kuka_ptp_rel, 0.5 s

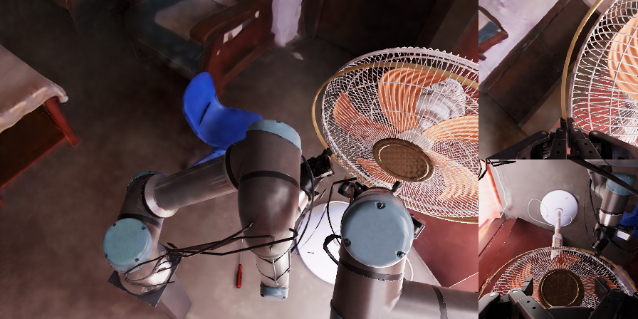R joints 105 -142 120 -104 -107 22, 238 -185 1074, 62 -15 -77, 22 97 -1, 88. L joints 17 -41 123 -266 -30 141, 499 -60 810, 98 -21 3, -17 -73 66, 3. Camera -142 -61 1676, 49 23 -84, 42 -91 0

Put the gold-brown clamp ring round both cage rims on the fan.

L: PTP_REL {A1 0.68, A2 0.05, A3 -0.58, A4 0.60, A5 -0.67, A6 -0.08}
L: GRIP(0.4)
